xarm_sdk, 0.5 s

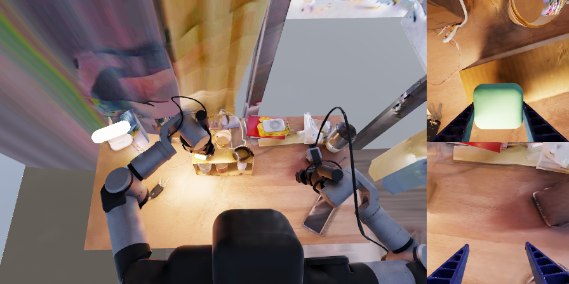R 375 -319 178, 49 9 -87, 18 -98 0, 65. L 462 95 177, 12 -10 -99, -28 -96 6, 53. Camera 67 40 1239, 39 1 -92, -2 -100 -2
right.set_servo_cartesian([374.8, -318.8, 178.2, 179.9, -30.1, 10.2])
right.set_gripper_position(538)
left.set_servo_cartesian([461.5, 95.4, 177.4, 176.4, -8.0, -15.5])
left.set_gripper_position(439)

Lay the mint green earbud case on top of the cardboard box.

right.set_servo_cartesian([374.9, -318.7, 178.1, 179.9, -30.1, 10.3])
right.set_gripper_position(536)
left.set_servo_cartesian([463.4, 92.9, 150.9, 176.5, -7.8, -14.9])
left.set_gripper_position(574)
